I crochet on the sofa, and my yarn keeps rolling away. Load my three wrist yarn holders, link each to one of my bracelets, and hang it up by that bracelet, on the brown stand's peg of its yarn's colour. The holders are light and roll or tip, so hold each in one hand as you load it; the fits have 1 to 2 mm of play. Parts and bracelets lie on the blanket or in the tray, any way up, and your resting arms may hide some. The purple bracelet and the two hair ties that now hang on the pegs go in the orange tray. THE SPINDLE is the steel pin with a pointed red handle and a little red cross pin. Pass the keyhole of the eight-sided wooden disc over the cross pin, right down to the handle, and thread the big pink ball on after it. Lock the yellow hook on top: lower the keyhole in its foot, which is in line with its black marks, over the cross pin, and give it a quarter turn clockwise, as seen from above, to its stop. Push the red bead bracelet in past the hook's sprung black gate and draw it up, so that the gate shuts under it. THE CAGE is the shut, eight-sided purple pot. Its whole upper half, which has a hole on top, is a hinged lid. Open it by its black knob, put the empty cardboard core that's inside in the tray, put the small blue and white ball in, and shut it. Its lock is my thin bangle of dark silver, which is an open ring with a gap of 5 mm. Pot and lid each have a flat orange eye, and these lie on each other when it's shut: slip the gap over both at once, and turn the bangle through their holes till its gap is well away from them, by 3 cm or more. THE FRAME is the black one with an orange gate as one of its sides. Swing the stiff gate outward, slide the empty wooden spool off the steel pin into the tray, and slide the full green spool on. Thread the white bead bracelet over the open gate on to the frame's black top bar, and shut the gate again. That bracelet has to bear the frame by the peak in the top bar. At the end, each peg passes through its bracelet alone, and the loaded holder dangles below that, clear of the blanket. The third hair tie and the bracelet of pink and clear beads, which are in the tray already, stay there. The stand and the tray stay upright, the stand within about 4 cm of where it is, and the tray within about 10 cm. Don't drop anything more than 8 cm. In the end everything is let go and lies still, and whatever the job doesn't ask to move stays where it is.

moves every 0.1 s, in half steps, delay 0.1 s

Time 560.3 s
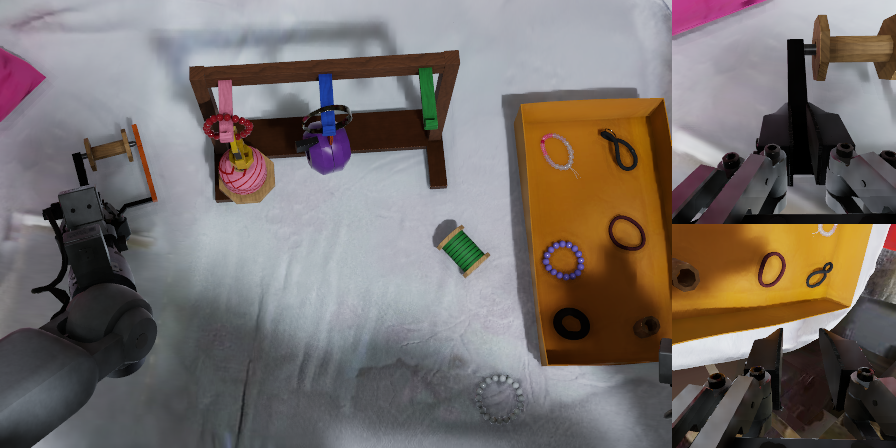C572 R607770319495565576484425564025e647674193 L415797360470556577595507532012e390703245

R413500489489508533500 L473430464499518506490
R405500486489508535500 L487438435497524510490e439432435
R405500486487508535500 L523450414497530510490e449436433
R407502486487508535500 L572466412495532508490
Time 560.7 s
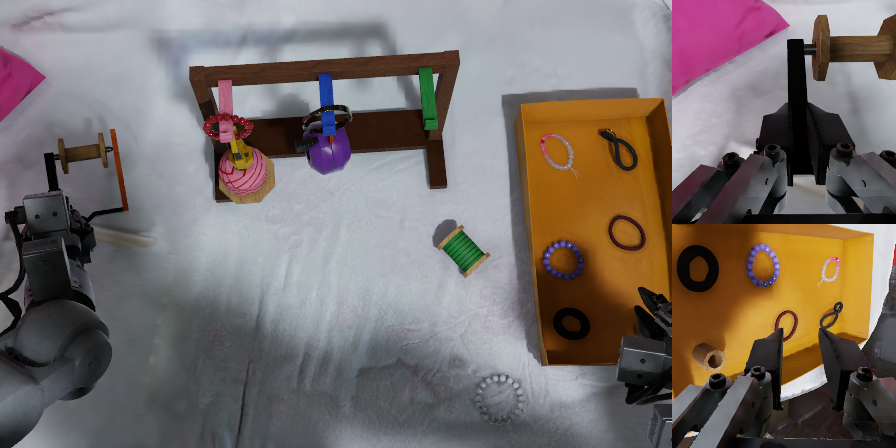C572 R591771316484569570505429571025e644682191 L411783351476554580597514520012e381691237

R407502486489508535500 L587470423495530508490
R407504484487508535500 L610478435495532508490
R407502484487508535500 L607484441495530510490
R409500488489508535500 L613488449495530510490
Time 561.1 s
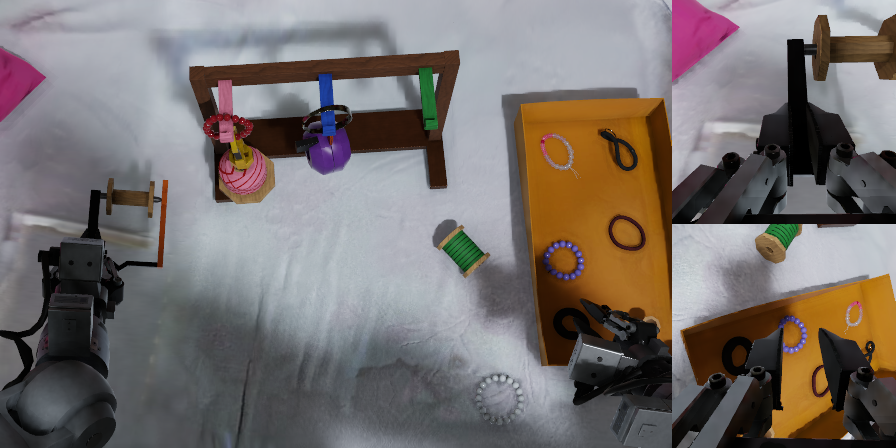C572 R573772312471570565526440576025e638692189 L427778337490556582598521498012e377685231

R409502484487508535500 L614490454497530508490e507524493
R409504484487508535500 L616492460497530508490e512534495
R409504486487508535500 L615494464495530508490
R409506484487508535500 L617492472497530510490
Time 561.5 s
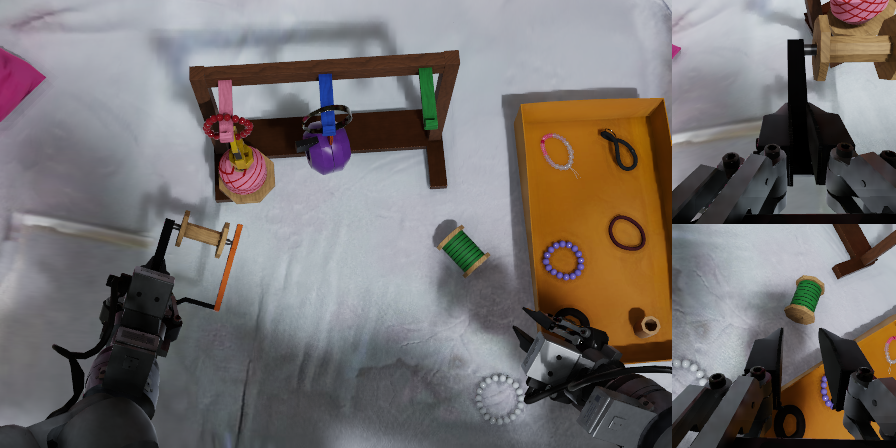C572 R555772310457567561544456578025e631703187 L450776328503558582593527477012e378689231

R411504484487508535500 L618492476497530510490
R411506484485508535500 L618494482497528508490
R411506484485508535500 L617492490499528508490e536554521
R413506485487508533500 L615496498497528510490e542554528
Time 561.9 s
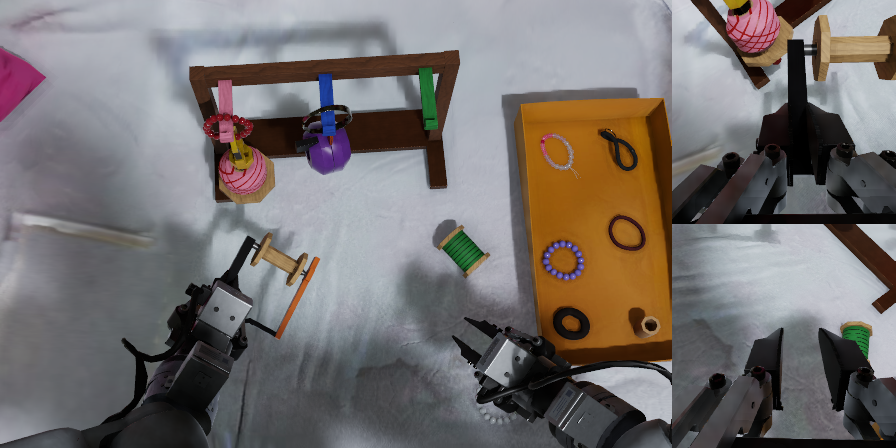C572 R537773307445560558558477578025e621713184 L473775323516560578584533457012e383697236

R415506483487506531500 L610498503497528510490
R425506484487506529500 L595496518499524508490
R433506486490506525500 L578500523499520508490
R449506490492504519500 L556500523499516508490
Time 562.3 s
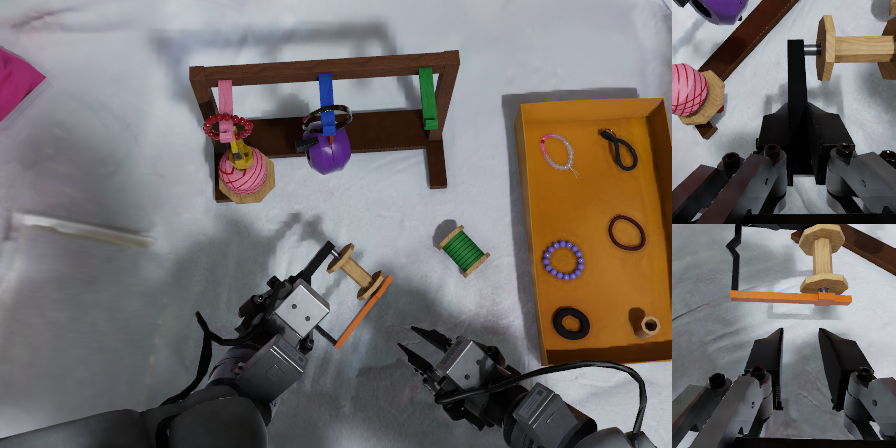C572 R521774304436552556565497576025e612720182 L495775324527563573573536442012e392706243

R459504490493504515500 L542500520499512506490
R478502494497502508500 L519502512500506504490
R490502495 L505502506e502492518
L498502502e499490514
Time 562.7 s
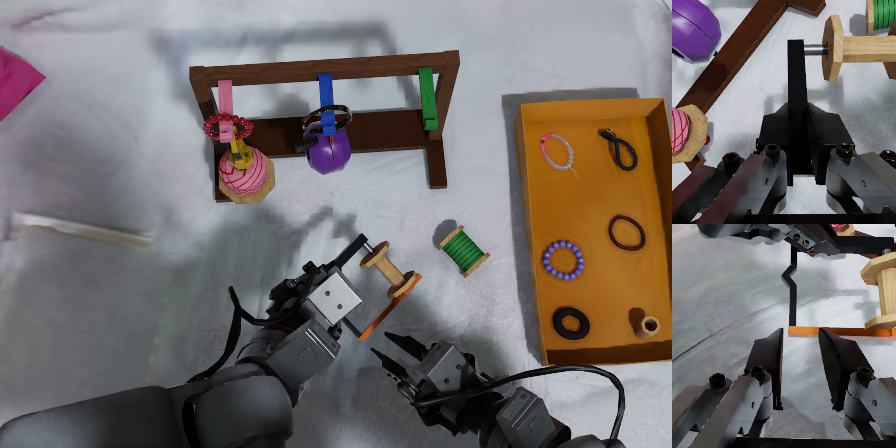C572 R515774303433548556566505575025e607723181 L502774327530564570567538436012e396708249

L497500506
L498500504
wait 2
R481506510498500502500
R466512519498500504500
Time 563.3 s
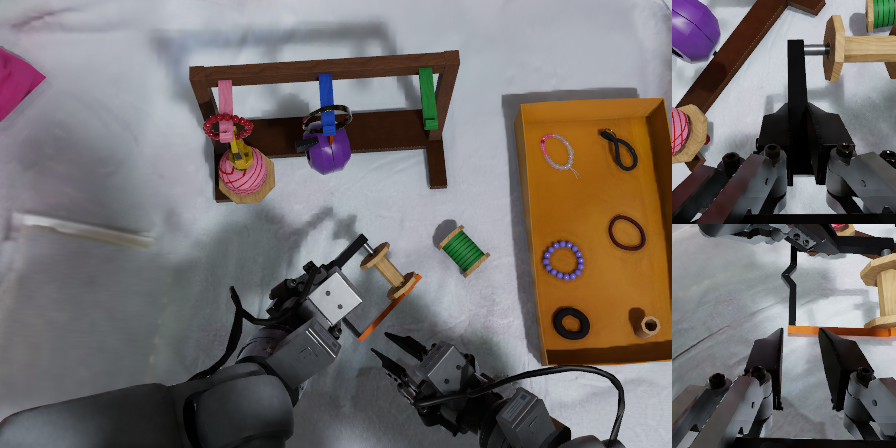C572 R514775303433548556566505575025e606724181 L502775327530565570567538436012e396706250

R466508521498500504500
R476510518
R481508516
R483508515500500502500
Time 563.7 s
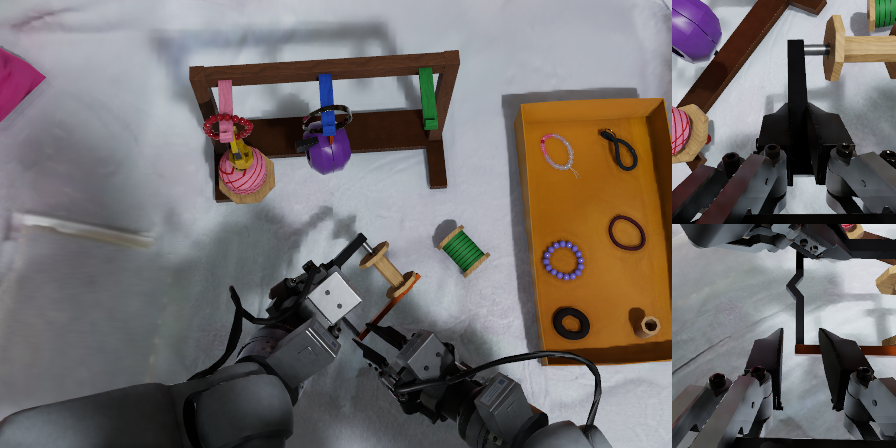C572 R509777306432547556566507575025e602727185 L502775327530565570567538436012e396706250

R487506511
R489506509
R487506509
R487506511
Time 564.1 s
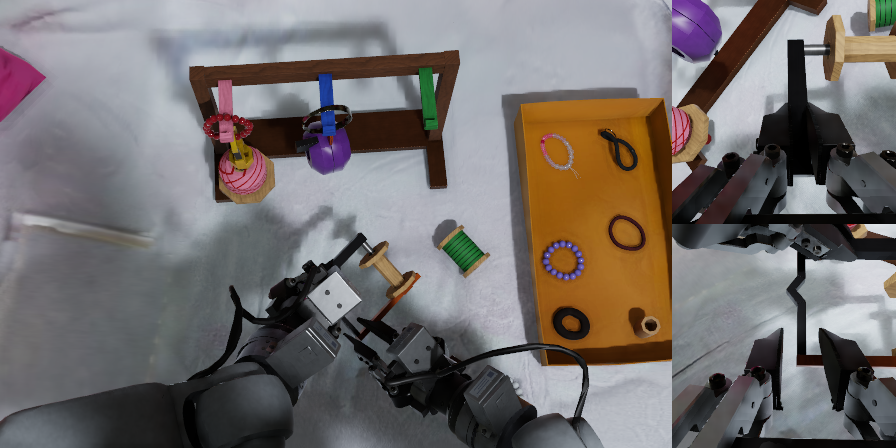C572 R506778308431547555566508575025e600729187 L502775327530565570567538436012e396706250

R489504511
R493502509
R496500506
hold
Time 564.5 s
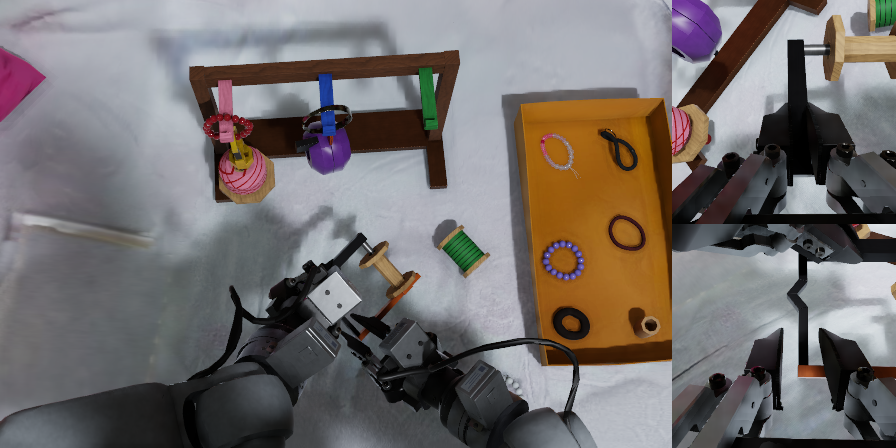C572 R504779309431547555566508575025e598730189 L502775327530565570567538436012e396706250

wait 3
R500502502
R500502504
R500500504500500502475
R498500502500500502475
R500500500500500502485
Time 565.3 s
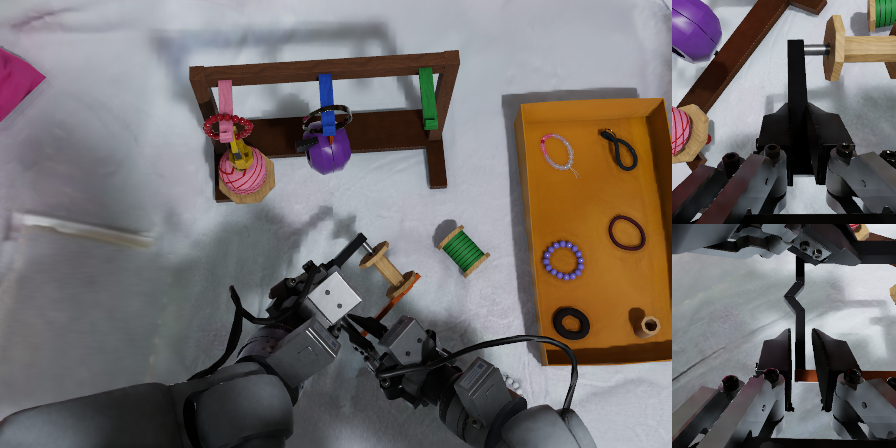C572 R504780310431547556566508575010e598730189 L502775327530565570567538436012e396706250

R500498500500500500495
R500498500500500500495
R500500500500500500495
R502498500
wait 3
L500500500500500500518
L500500500500500500518
L500500500500500500516
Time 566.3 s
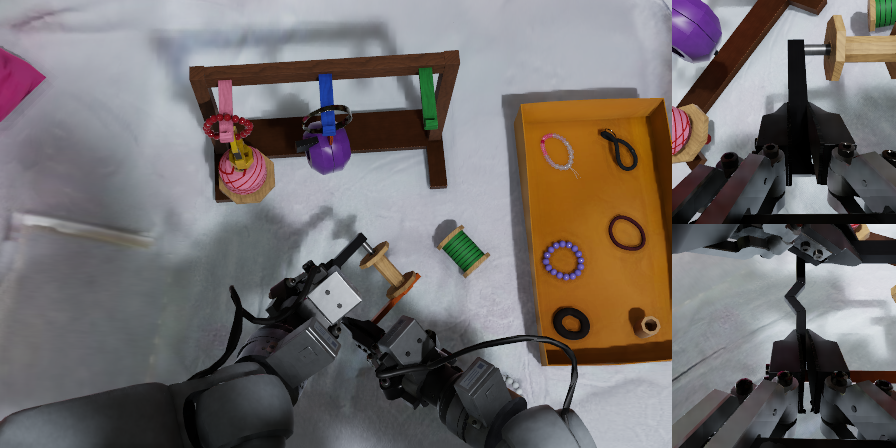C572 R504780310431547556566508575006e598730189 L502775327530565570567538436018e396706250

L500500500500500500505
hold
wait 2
L490480475
L480458452
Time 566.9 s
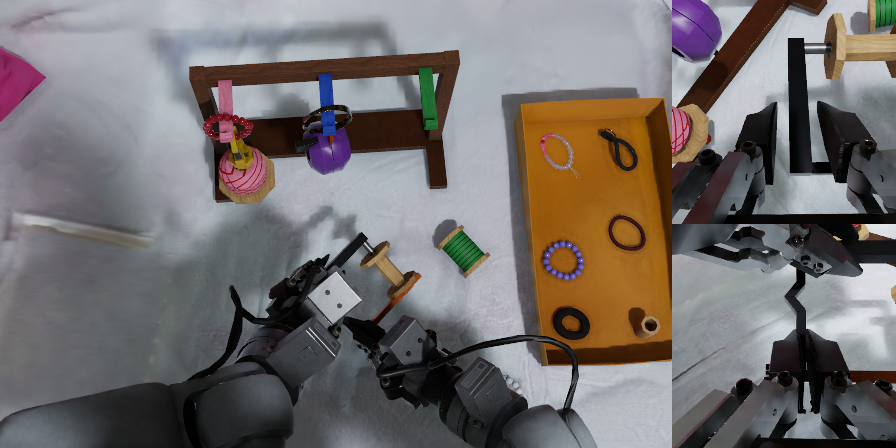C572 R504780310431547556566508575006e598730189 L502774327529565570567539437028e395705250

L476444432500502496500
L476436428501504494500e448444472
L482460452500510482500e442428469
L490484479501516470500
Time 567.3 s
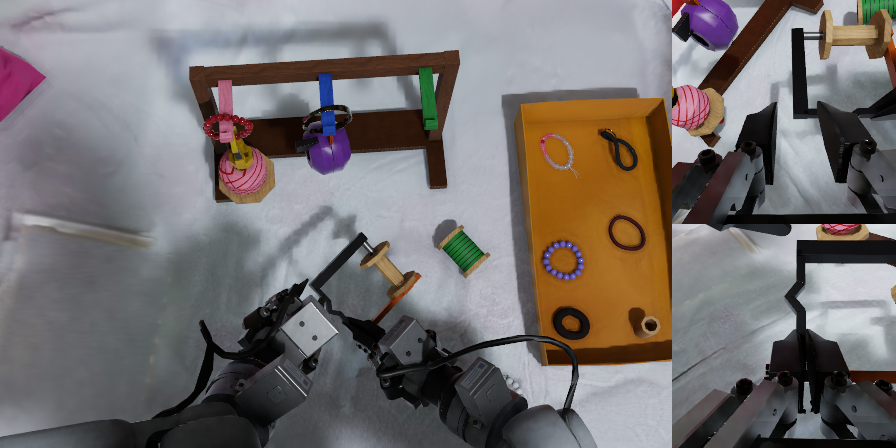C572 R504780310431547556566508575006e598730189 L497764315533563570567536436028e387697244

R498498500496500504495 L476504496503516470500
R496494498489502507495 L474512500501516470500
R498490500485502511495 L474516500501516470500
R496482502483502515495 L470516503501514470500
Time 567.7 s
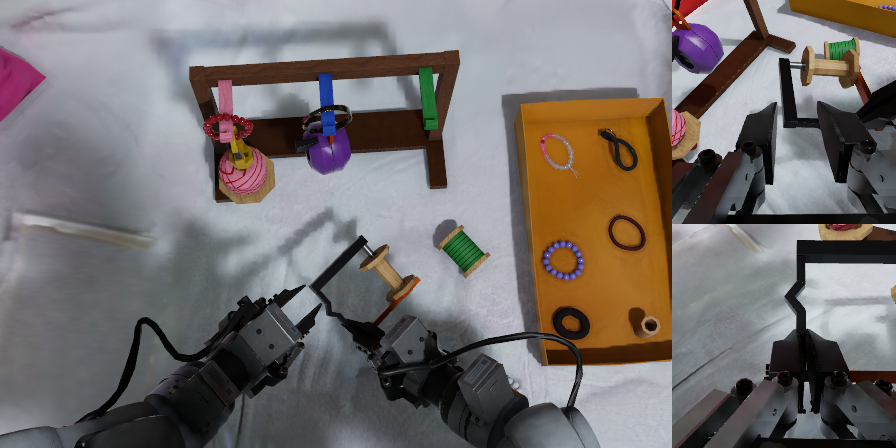C572 R504779309430547553566515574006e597731189 L495762314557550565565521427028e378685236

R498480504477504516495 L470520501500514472500
R496476502472504520495 L470518503500514472500
R496472502472502524495 L470518501501514470500
R496474502472504524495 L467520505501514470500
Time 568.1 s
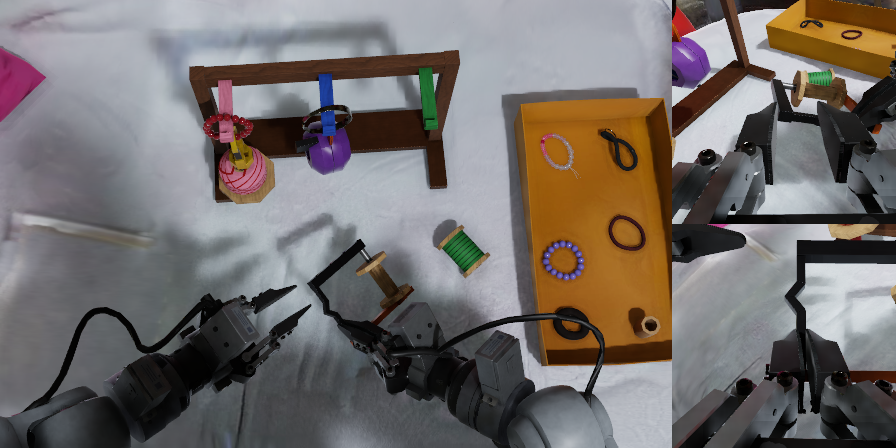C572 R503776308425547547564534569006e595732190 L493762313572536559560508421028e376682233

R498480504470504522495e506502523 L470522503500514472500
R496480500468504521495e514500527 L469518505500514472500e514540497
R500482502470502520495 L472518504500512476500e517544493
R496482498470502522495 L473518508502508480500
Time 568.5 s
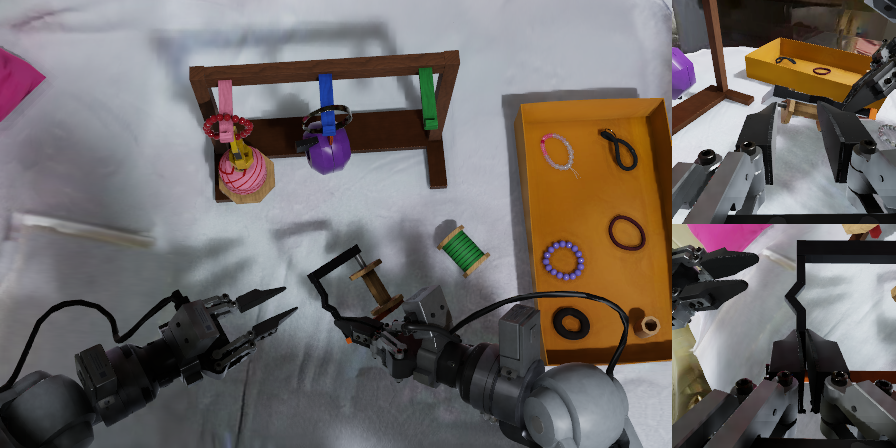C572 R501770308417542538556562555006e597732195 L489763313586515548549494413028e378687234

R500484502470504520495e576472553 L480514504501508484500
R498488496470502518495e574468554 L484512505501506488500
R493488491470500520495 L488510505e509526483
R495488494468500519495 L492508501e504522474
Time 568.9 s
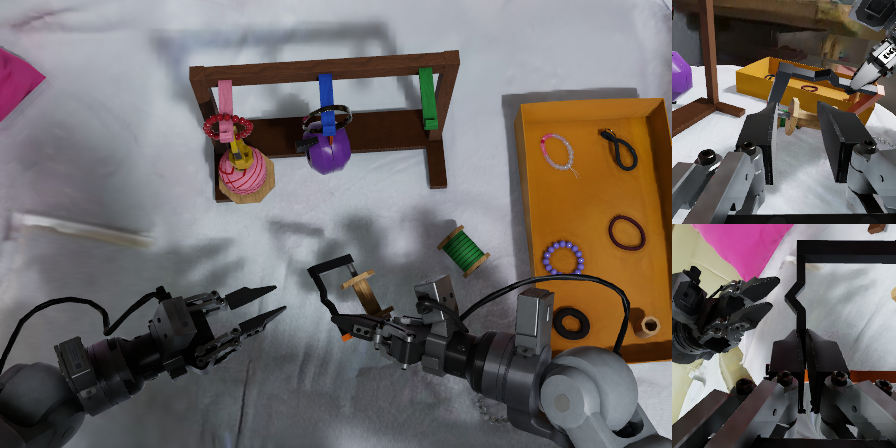C572 R500764308412535531545581538006e608728203 L486765314590504543543490410028e381694234

R496486496468502519495e542474544 L496504500
R498486498470502520495
R495488494470500520495
R494490496470500518495e529478535 L498504498e504514480
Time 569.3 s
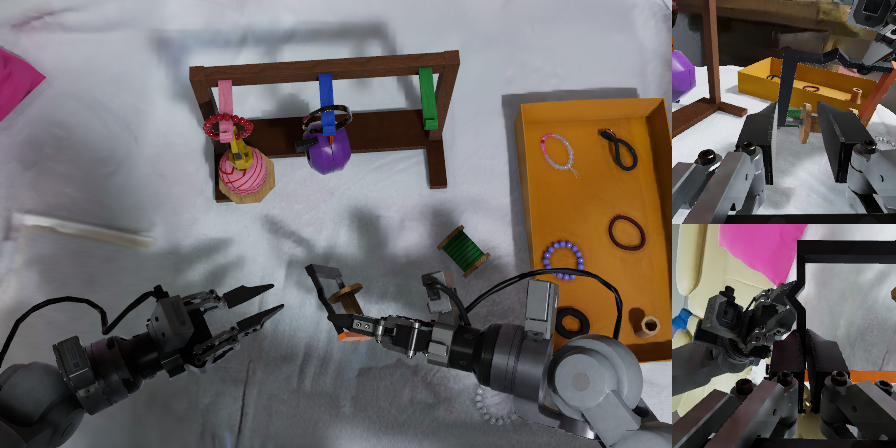C572 R499760307407526526531593518006e614724210 L485765314590504544544490411028e382696231

R498492498475502514495e527478532 L498504498e504518474
R498492496477502514495
R497496494481500510495
R498498498487500509495e518482524
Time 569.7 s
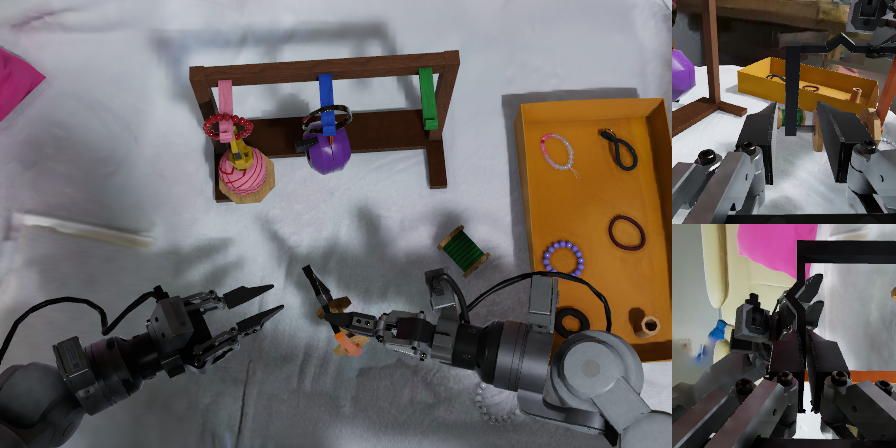C572 R498757306405520523521598502006e618721214 L485765314590504544544490411028e382698228

R500500498494500503495e516484521 Le503510484
R500506498 Le503510484
hold
hold
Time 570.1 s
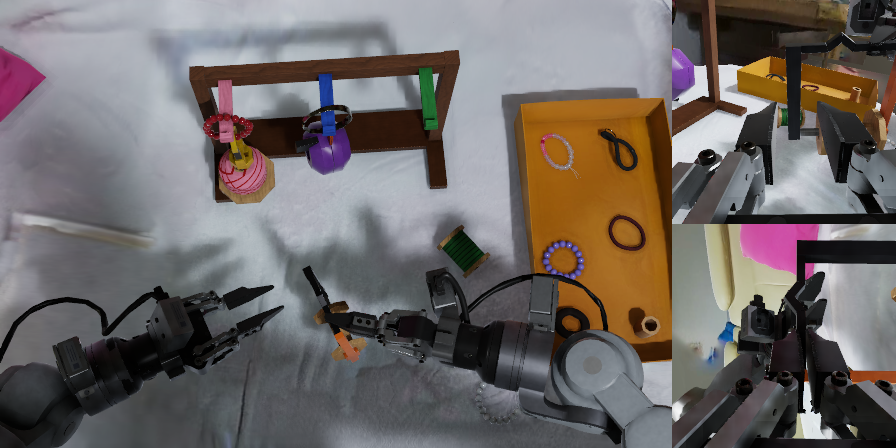C572 R498756306404518523517598496006e620719217 L485765314590504544544490411028e383700227

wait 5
L521502510498502498500
L537504519
L536498521500502496500
L525500516e523534492
